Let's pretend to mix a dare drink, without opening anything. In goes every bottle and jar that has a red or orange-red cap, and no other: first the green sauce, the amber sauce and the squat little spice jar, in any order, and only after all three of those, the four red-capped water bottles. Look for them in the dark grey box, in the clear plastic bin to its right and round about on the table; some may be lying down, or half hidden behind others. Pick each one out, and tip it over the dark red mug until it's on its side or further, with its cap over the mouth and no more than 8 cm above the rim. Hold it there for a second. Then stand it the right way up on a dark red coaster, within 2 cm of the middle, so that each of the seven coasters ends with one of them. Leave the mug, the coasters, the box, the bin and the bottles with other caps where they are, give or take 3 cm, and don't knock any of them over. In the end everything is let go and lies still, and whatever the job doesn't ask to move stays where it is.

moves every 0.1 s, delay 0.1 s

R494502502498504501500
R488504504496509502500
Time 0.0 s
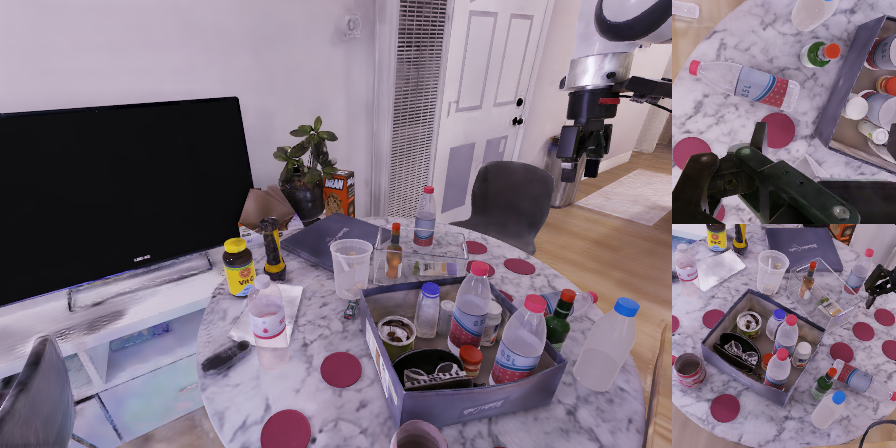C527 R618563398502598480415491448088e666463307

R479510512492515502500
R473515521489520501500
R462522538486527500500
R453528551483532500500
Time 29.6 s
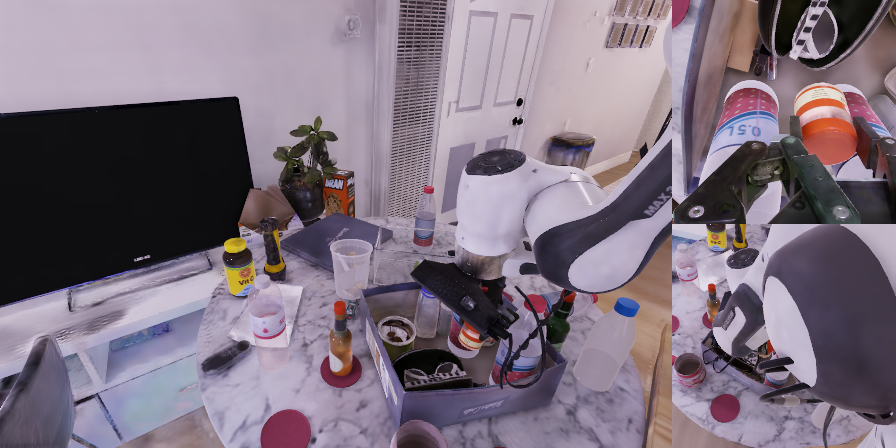C527 R564622363514598514450495586043e624471317

R501495497
R500497498
hold
R498501500
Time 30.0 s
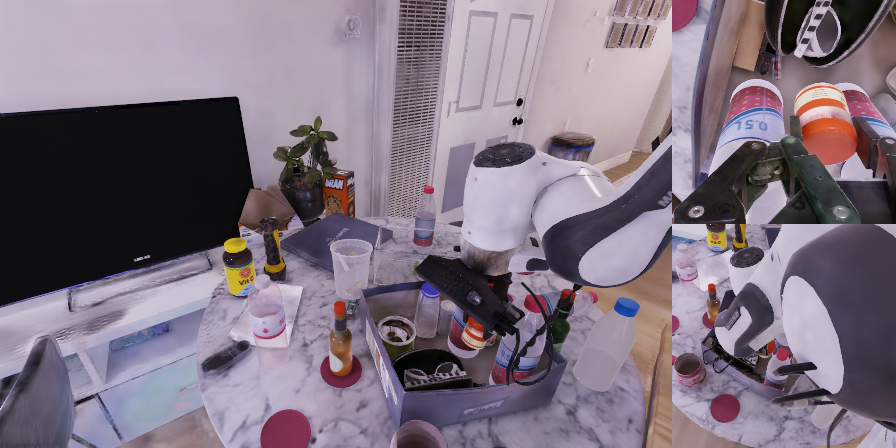C527 R565620362512598513450495586043e627470317

R498502501
R498502502
R499502502
R499502502
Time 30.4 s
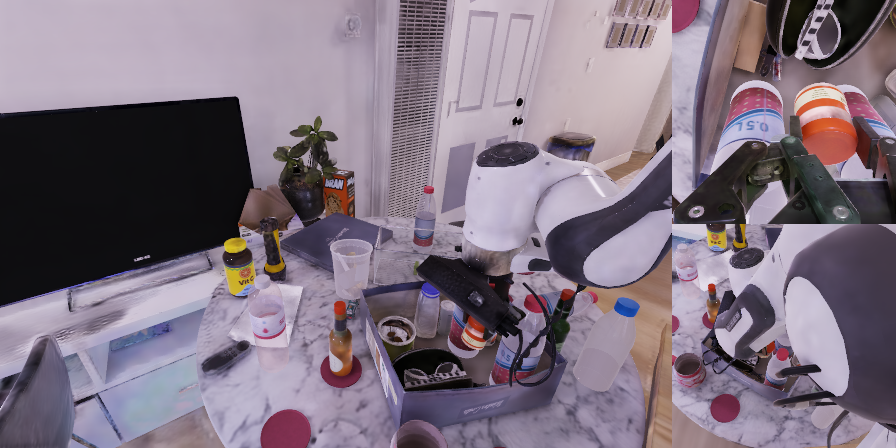C527 R565620362512598513449494586043e627470317

R499502502
R499502502
R499502502
R499502502
R499502502
R499501502
R498500501
R498499501
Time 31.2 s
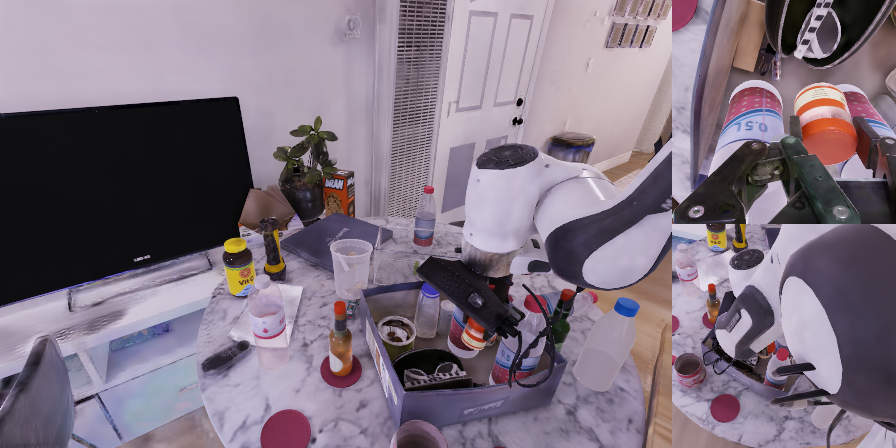C527 R565621362512598514449494586043e627470317

hold
hold
hold
hold
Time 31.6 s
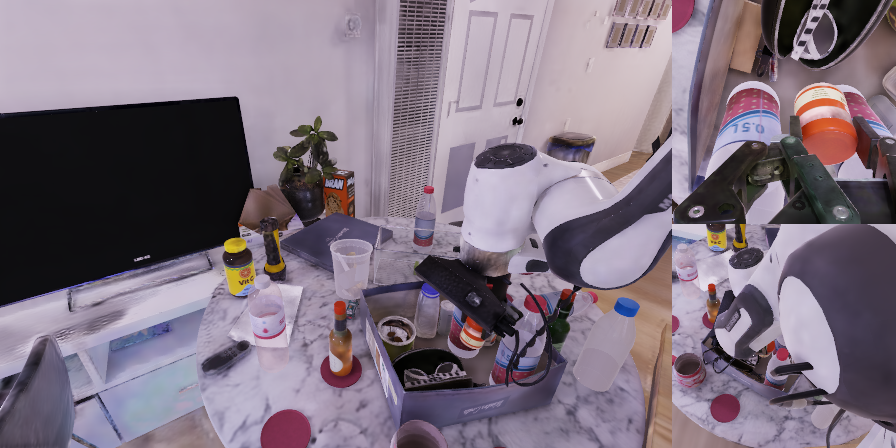C527 R564620362512598514450494586043e626470317

hold
R502499495496499499490
R502498491492498499490
R496492484485495501490
R489486479479491504490
R482479475474488507490
R478474471471486509490
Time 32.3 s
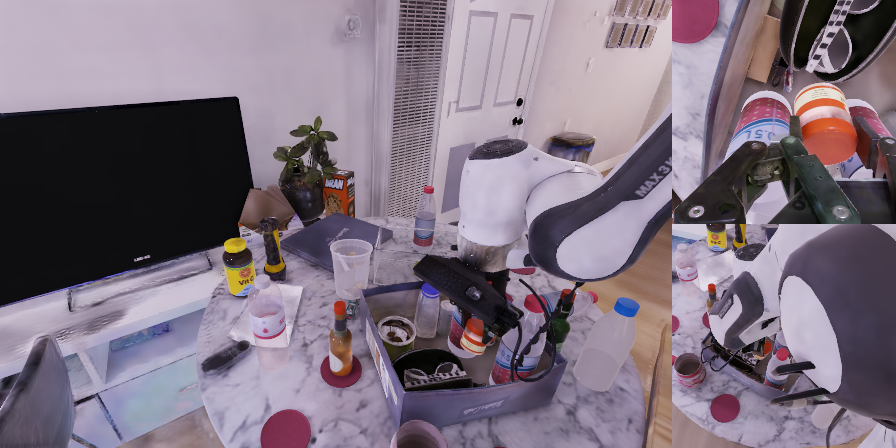C527 R562620358510600499445506584043e627470318

R473470466466484512490
R469468462463483514490
R465470457460481516490
R462473455459480517490
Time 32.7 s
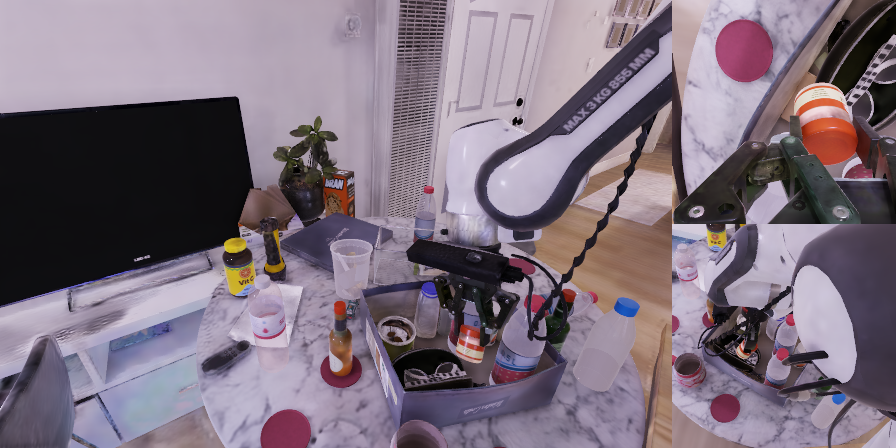C527 R555613348503596471435524572043e627470319

R460484454458480517490
R458495453458480517490
R457507454458480517490
R456515455457480517490
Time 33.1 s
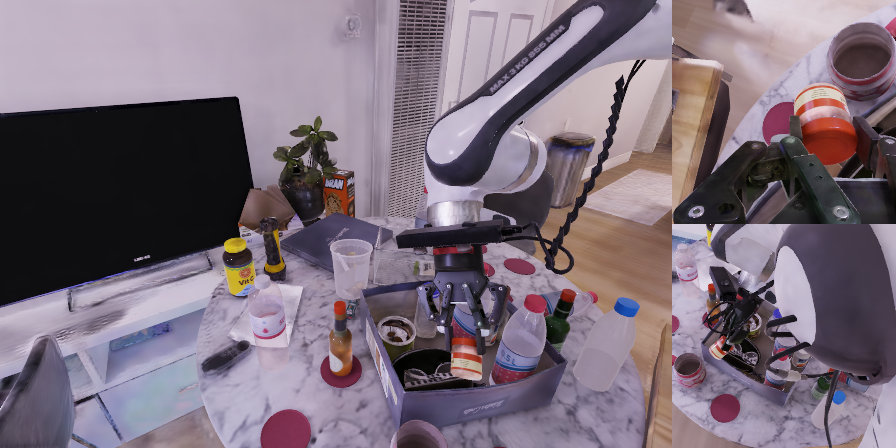C527 R546606333500576435419538545043e619475324

R456519457458480517490
R457520460458481516490
R461518468463484515490
R465515475467488513490
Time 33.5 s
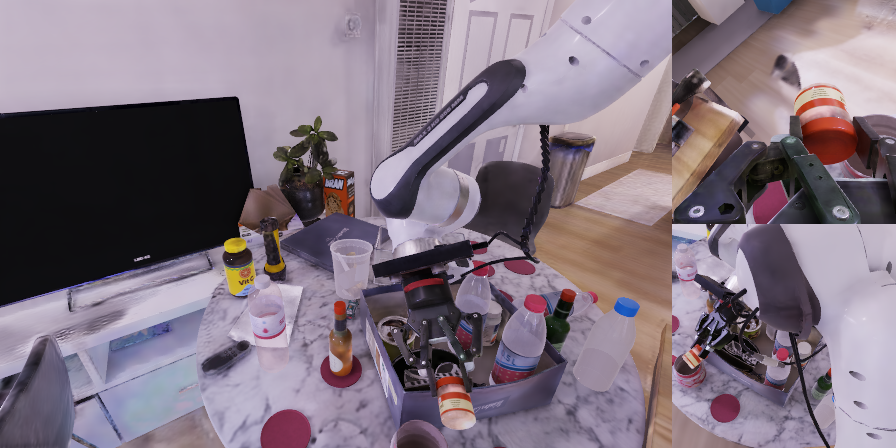C527 R538611319508546411409539512043e601492333

R472509484475492511490
R477502491481495509490
R483500498488497506490
R487500502492498504490
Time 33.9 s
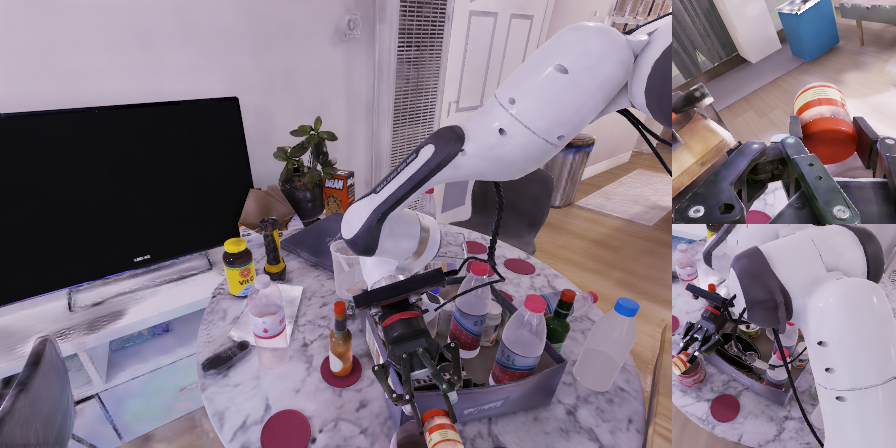C527 R532616313516526405406534494043e592509339

R490498503494499503490
R493496503495500503490
R495494502496500503490
R496493502496501503490
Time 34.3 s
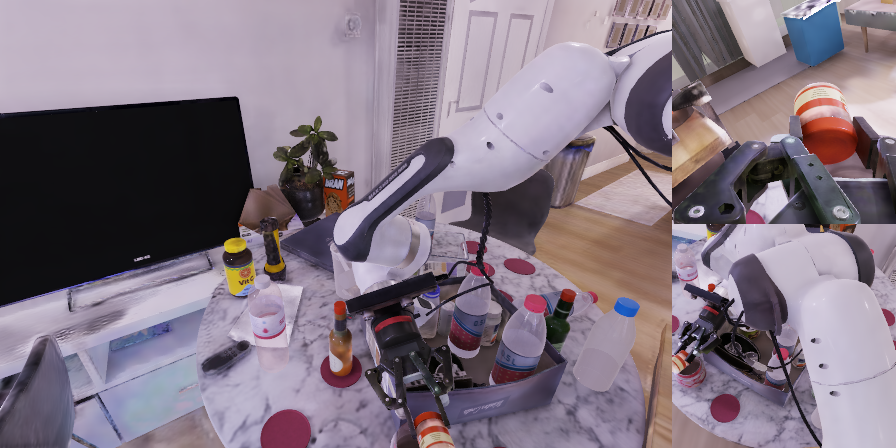C527 R530618313517524404406533492043e590514340

R497492501496501503490
R498492501496501502490
R498494501496501502490
R498496501497501502490
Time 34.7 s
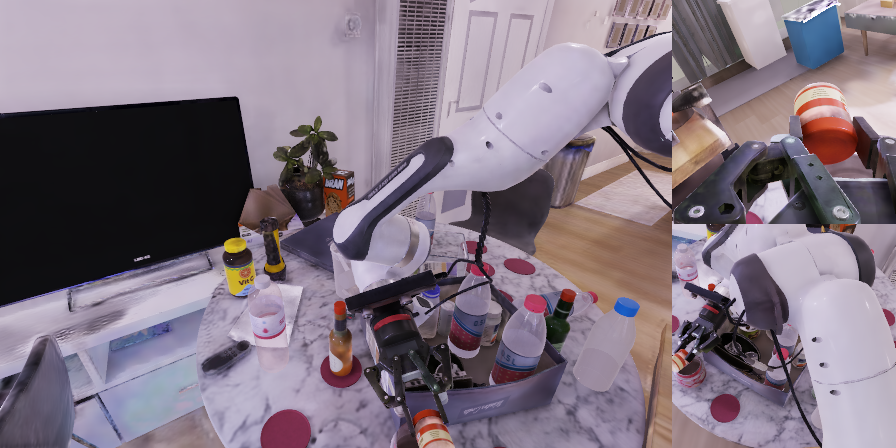C527 R530617313517523404406533491043e590514341

R498499500
R498500499
R498500498
R498500498
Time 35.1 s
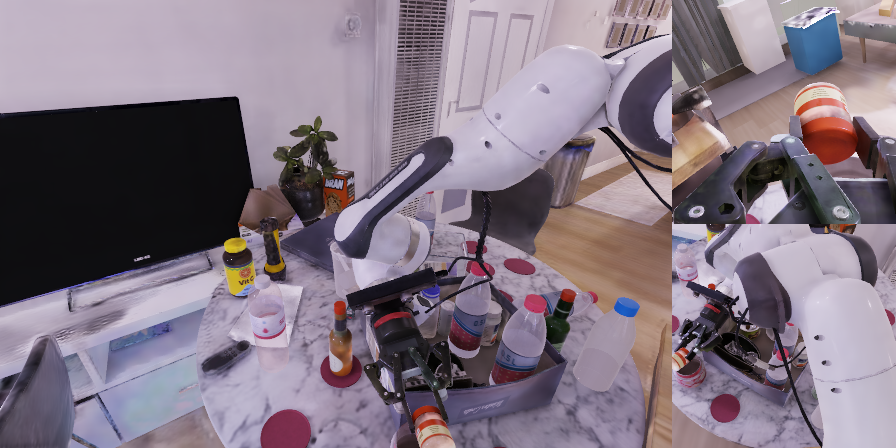C527 R530616314516521404405531491043e591515342

hold
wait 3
R499504503506499499490
R496507507512499498490
R486506511523498500490
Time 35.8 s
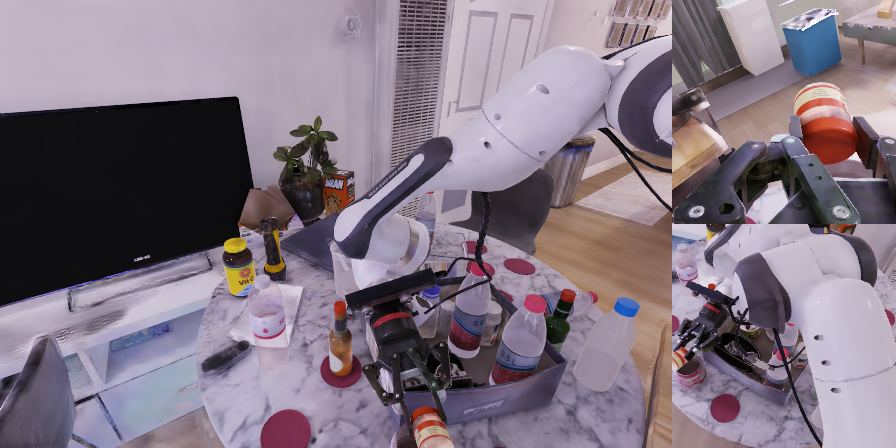C527 R529616314515521403405530491043e590514342

R478502513532497501490
R468496515542495503490
R460490517549494505490
R455491519553494507490
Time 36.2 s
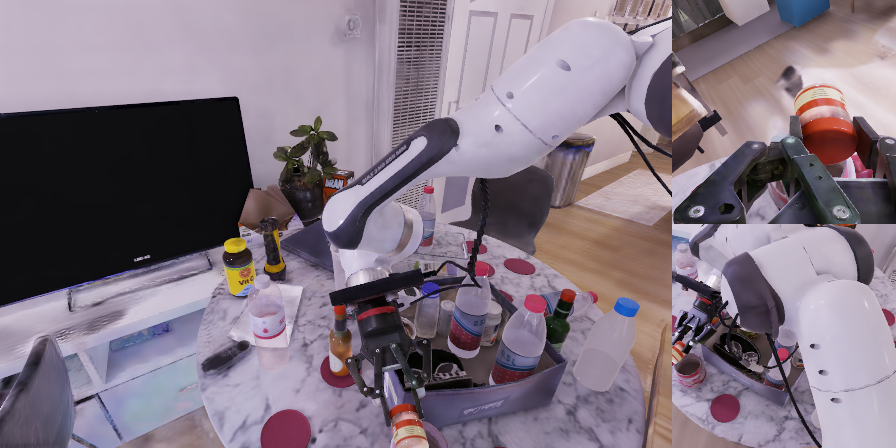C527 R521619318516547413404528497043e590509335

R455494520554495507490
R456502521553495508490
R458510522552496508490
R457517524552496509490
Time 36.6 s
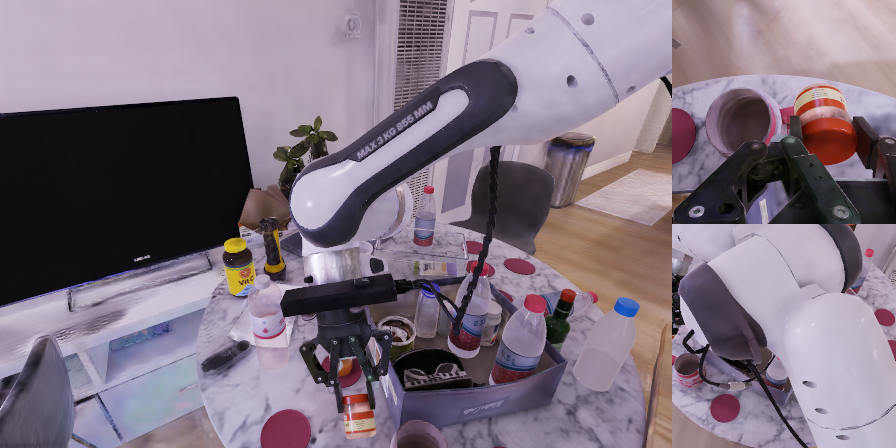C527 R504618322515585450402519503043e591500319

R455520525552496509490
R450523526551495509490
R443527526551495509490
R441532525545495509490
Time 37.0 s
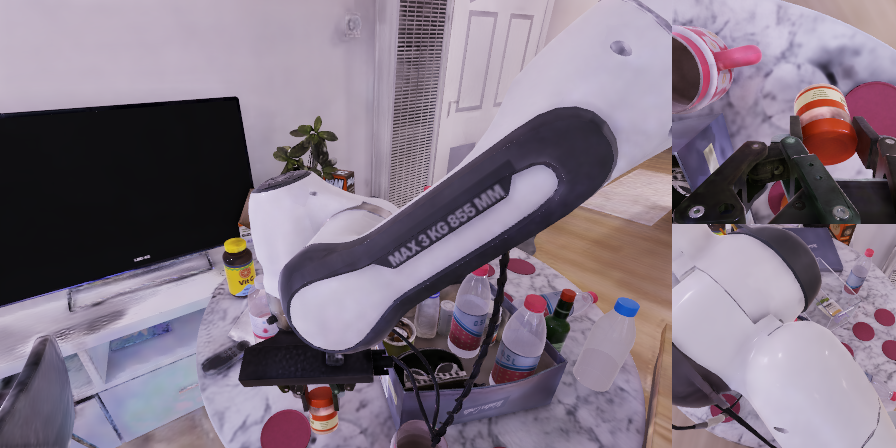C527 R491624327508600499401509505042e589503303

R440537525540495509490
R451538521529496507490
R461537519520496506490
R472530515512497505490
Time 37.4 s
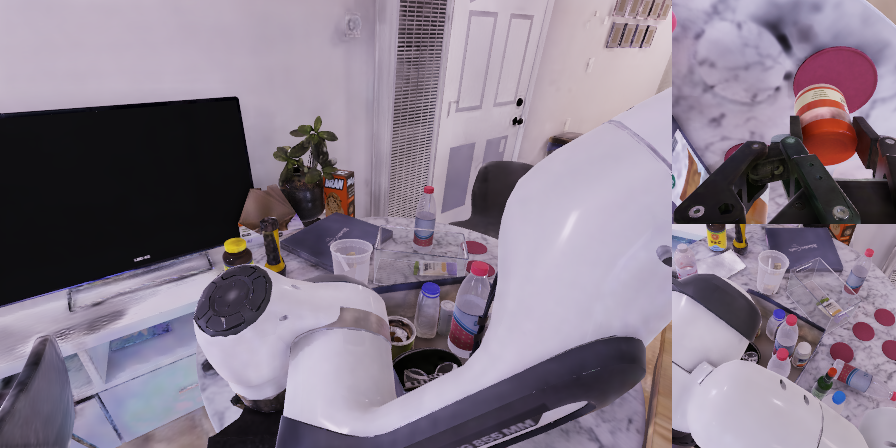C527 R479635330503594533400502503042e584519291

R478522512507498504490
R486513508504498502490
R491508505502499501490
R493502504
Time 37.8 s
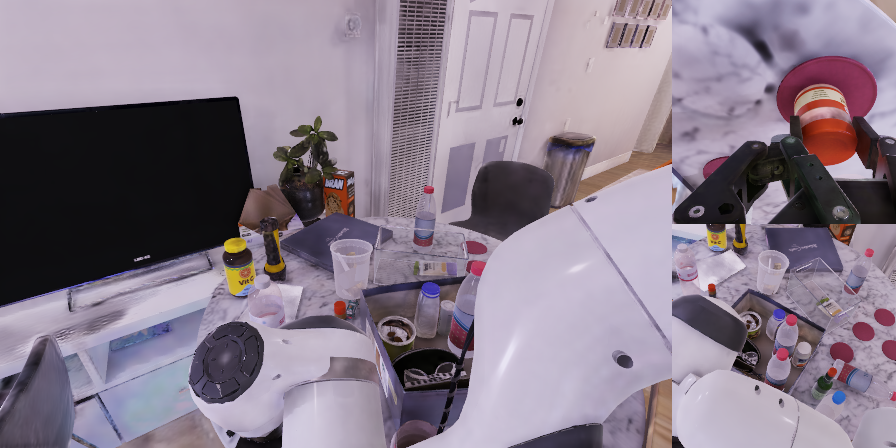C527 R476645332501592539400501502042e581529290

R494498503
R494496502
R494497502
R495497502
R495497502
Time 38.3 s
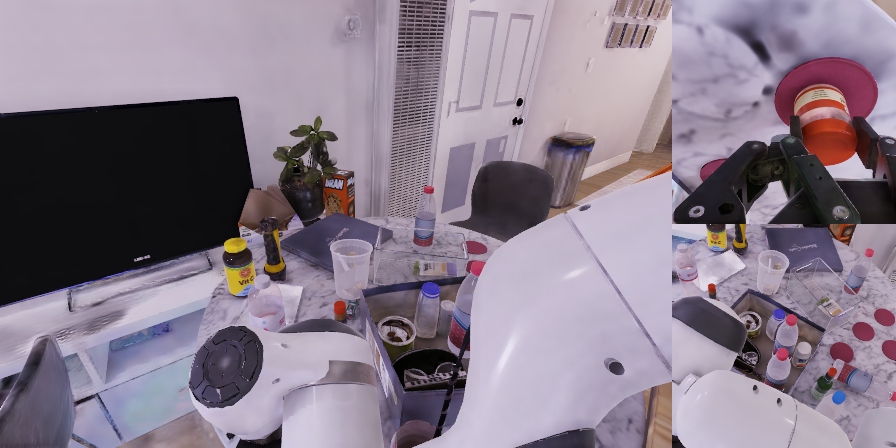C527 R476646333501592539400501502042e580531290

R495497502
R496498501
R498499500
hold
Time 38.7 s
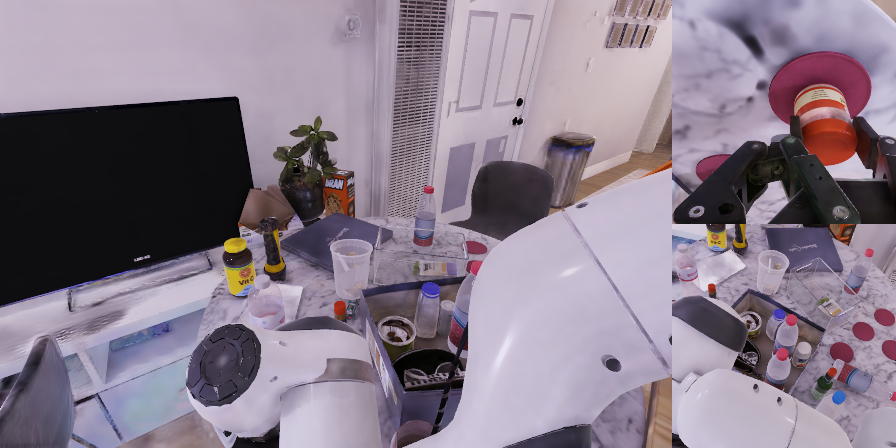C527 R475645333500592540400500502042e580531291

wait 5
R500501499
R499503499
R500503499
R500504500
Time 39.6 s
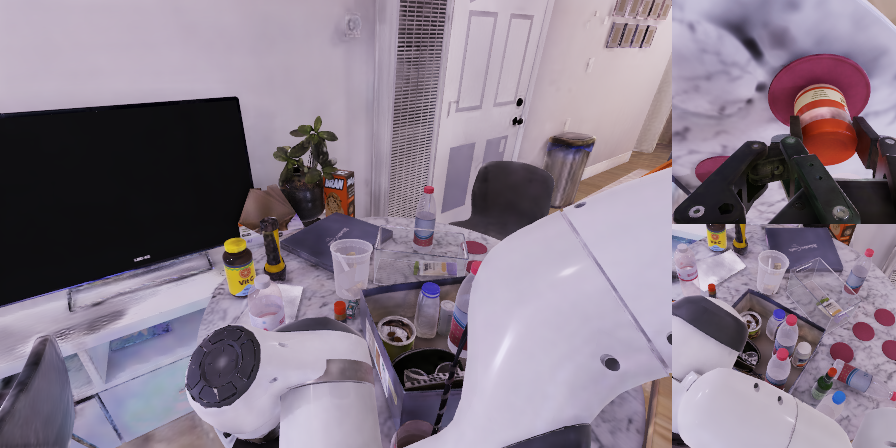C527 R475645333501592540400500502042e580531291

R500503501500500500518
R500502501500500500518
R499501501500499500518
R499501500500499500512
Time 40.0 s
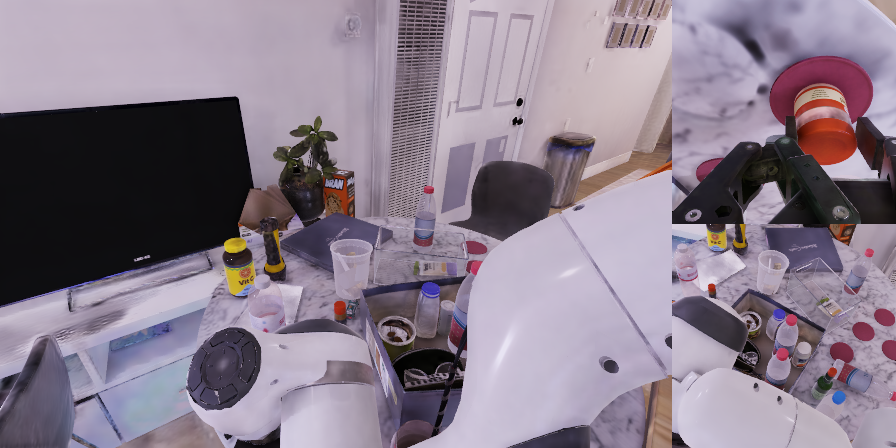C527 R475646333501592540400500502053e580531291

hold
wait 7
R502494499500500499500
R506489497500501498500
R506477493501500497500
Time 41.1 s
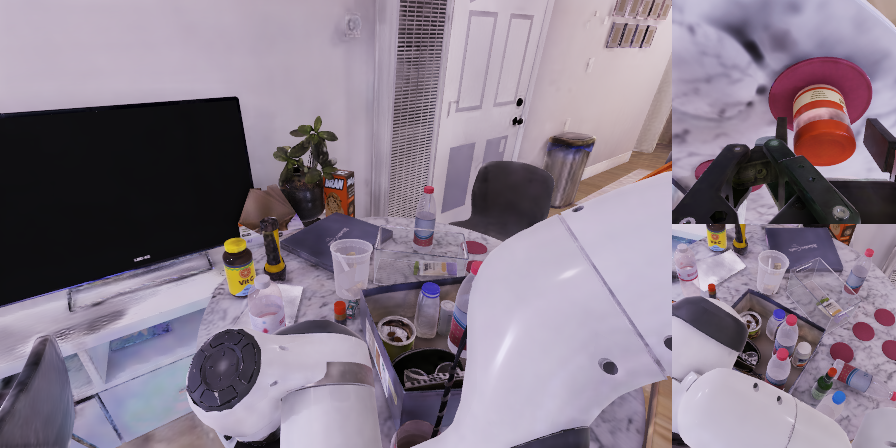C527 R475646333501592540400500501060e580531291

R508465489501499497500
R516454487498497495500
R524448485495496494500
R540446490488494494500
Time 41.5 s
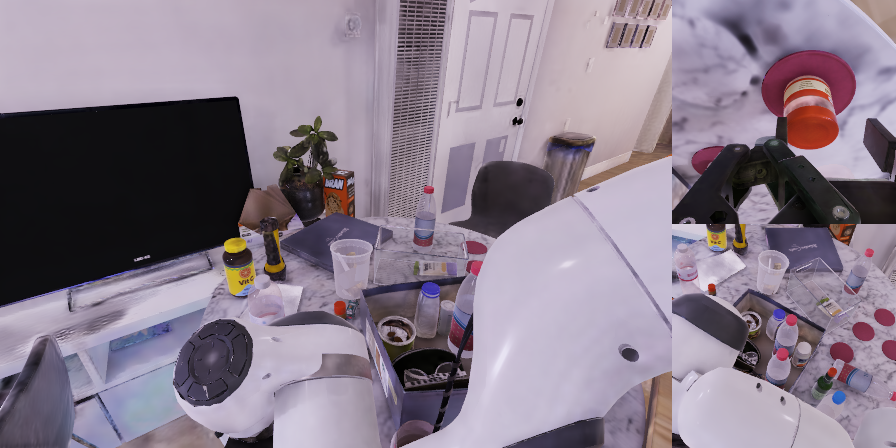C527 R473639331499592540400500499060e581527291

R552446495481493494500
R573451503477491492500
R587457509473490491500
R603464511472489488500
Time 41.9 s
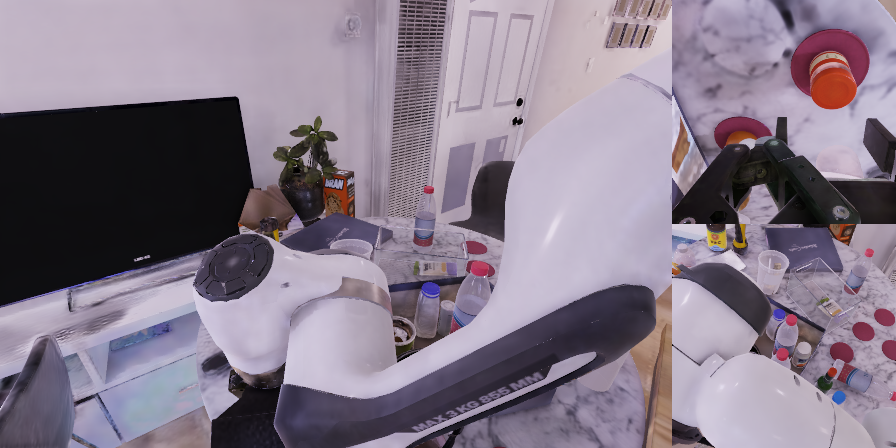C527 R484624334503596527401506489060e588508296

R614470510471489486500
R615471508471489486500
R612471505472489487500
R605469505472489489500
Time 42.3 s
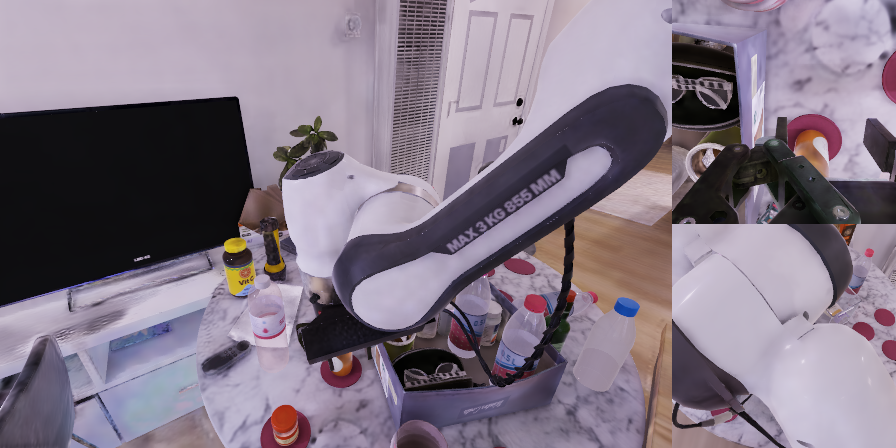C527 R508617343514599507404515477060e597491306

R601469505473489491500
R598469507473489492500
R596470508473489492500
R596471511474489491500
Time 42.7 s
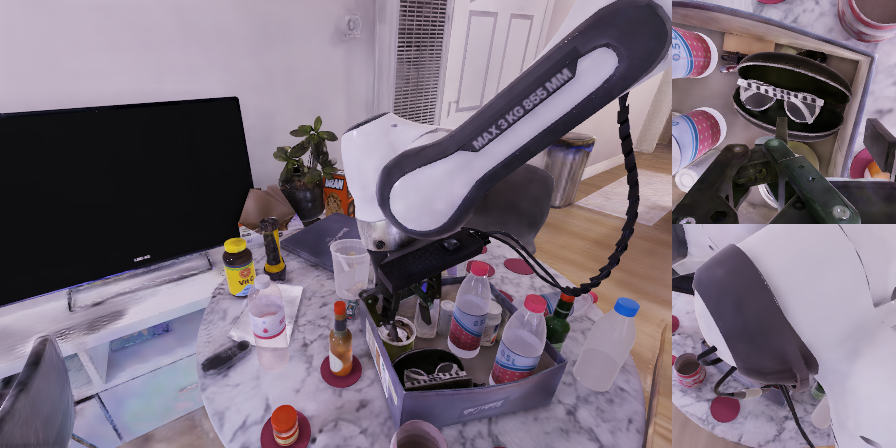C527 R537608353527595485411519459060e610480317

R595472514475488491500
R592475517476488490500
R590477520478488490500
R585480520478489490500
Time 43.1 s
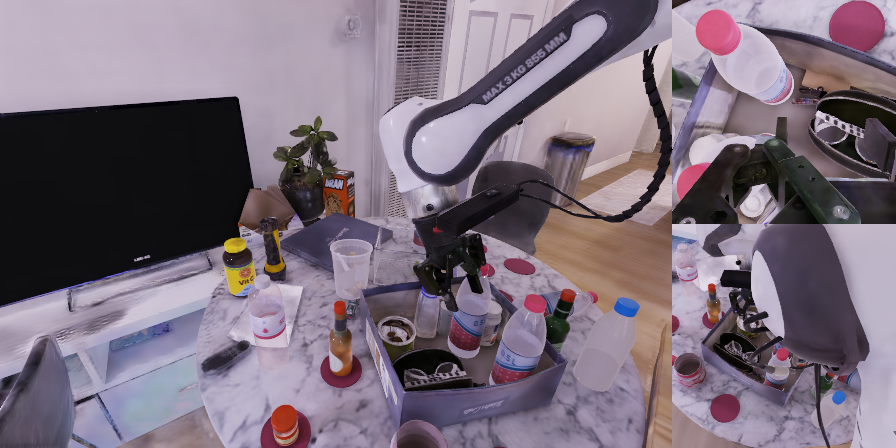C527 R559602361538588470417517446060e616476323

R581483519478489490500
R576487519478490491500
R571490521478490490500
R568496523477490489500
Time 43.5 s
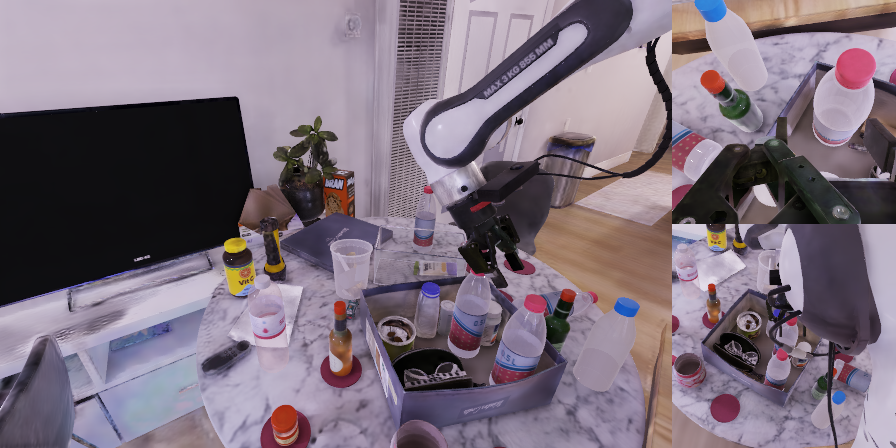C527 R585597371551575457427511433060e618477330

R565501525476490488500
R556507521478491489500
R549512517480491489500
R535514511485493492500
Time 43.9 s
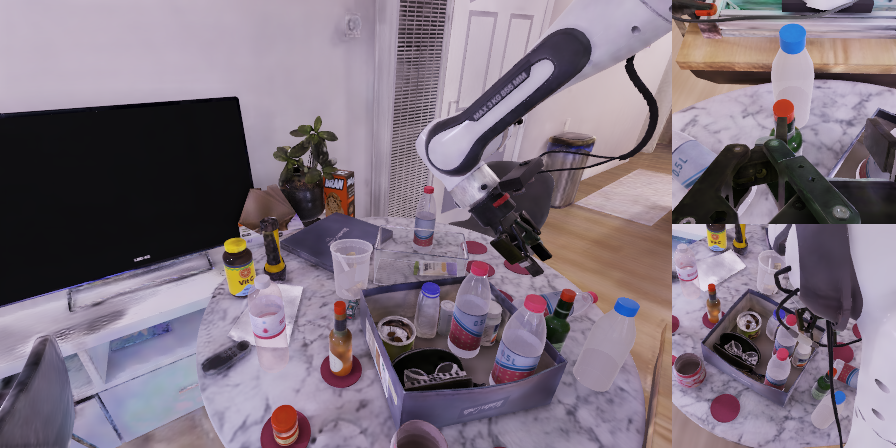C527 R602598378561562450434504425060e615482336

R523514505490495494500
R510511499495499496500
R502508494498502498500
R500503494
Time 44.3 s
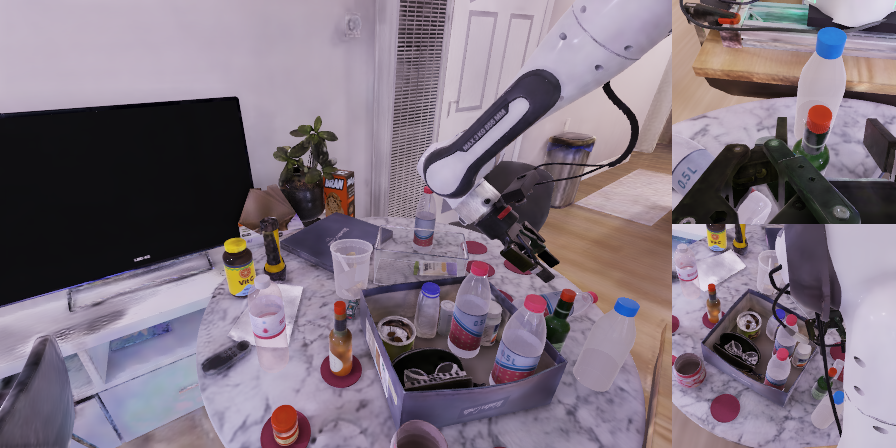C527 R609604381566554448438500422060e610488341

R499500494
R498499494
R498499494
R499499494
R499499494
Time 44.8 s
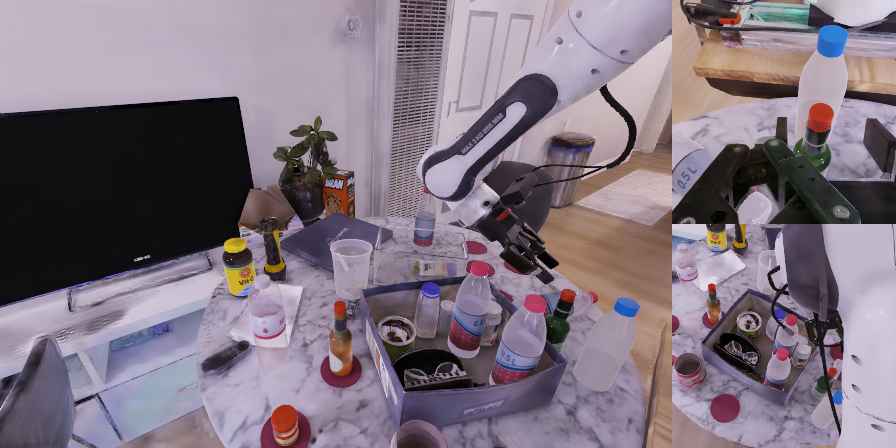C527 R608604381566554448438500422060e609488341

R500499494
R501498495
R502498496
R503498497
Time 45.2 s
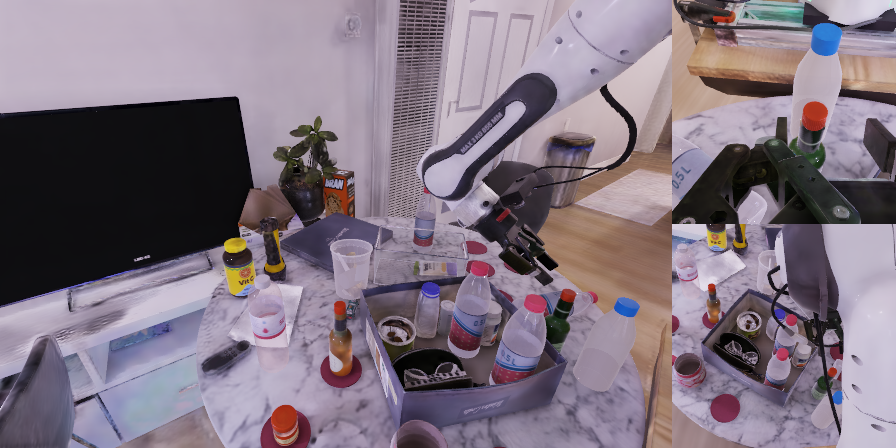C527 R608605381565554447437500422060e609488341

R502498498
R501498498
R500499499
R500499499
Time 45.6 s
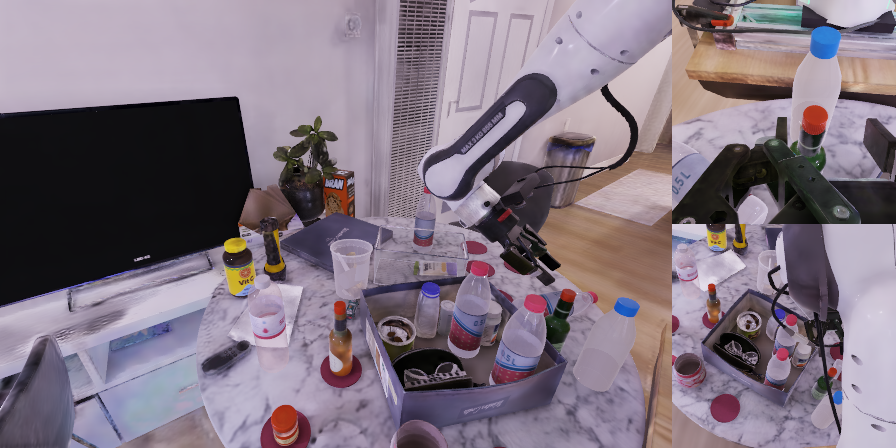C527 R608604380565553446436500423060e609488341

hold
R500507499
R501516498501499502500
R505529493
R509541488501500503500
R508536489
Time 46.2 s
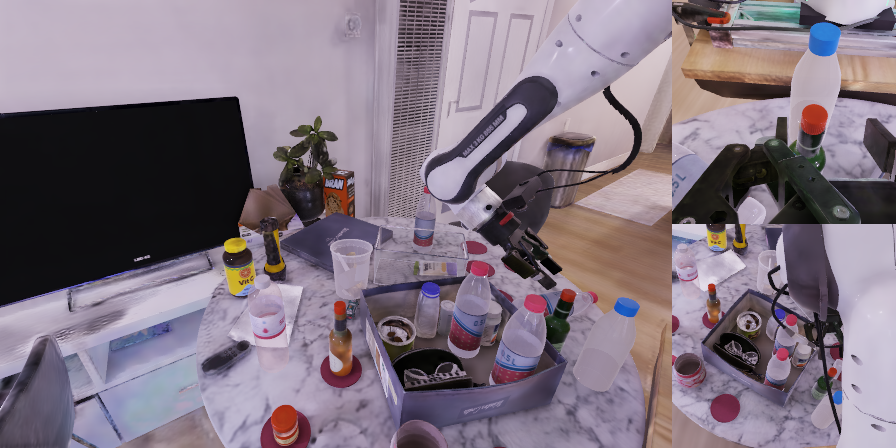C527 R610609378564554445435500424060e609489341

R509536490
R509535493
R508532495
R507530495
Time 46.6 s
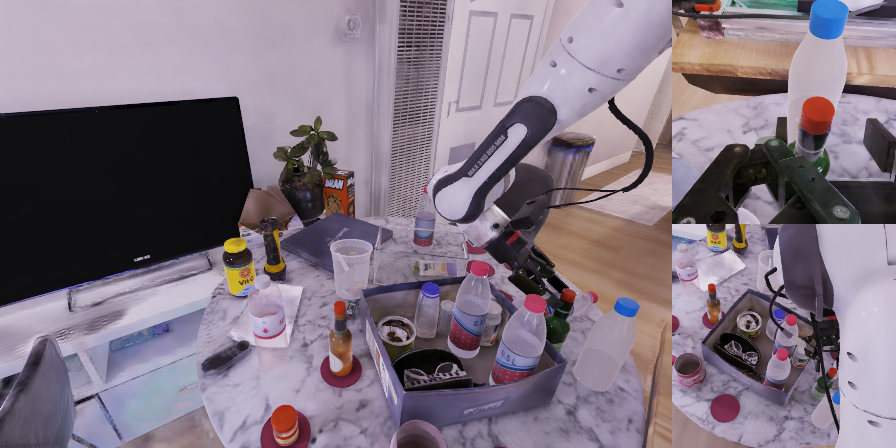C527 R613616375564554445435500424060e608490342

R508522497500498500500
R510515498499497499500
R507510501
R504508503
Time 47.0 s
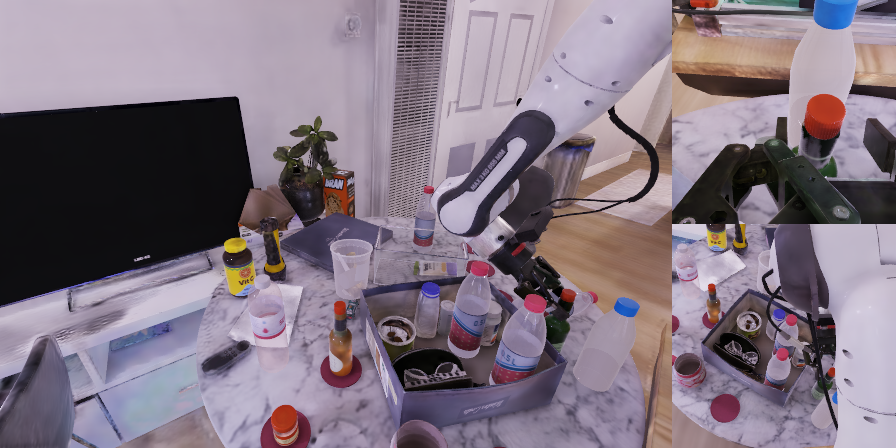C527 R616620372565552444435500424060e606492342

R502507505
R501507505
R501507505
R502507505
R503505504
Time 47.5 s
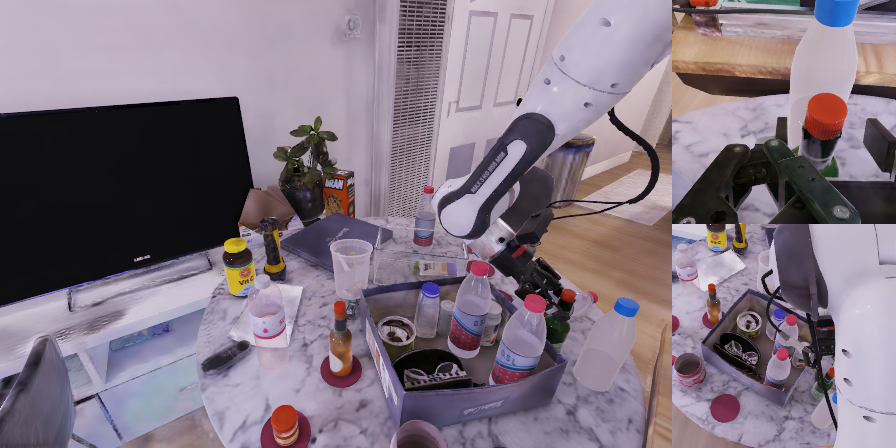C527 R616621372565553445435500424060e606492342

R502503503
R502501502500499500460
R500500502500500500460
R500499501500500500460
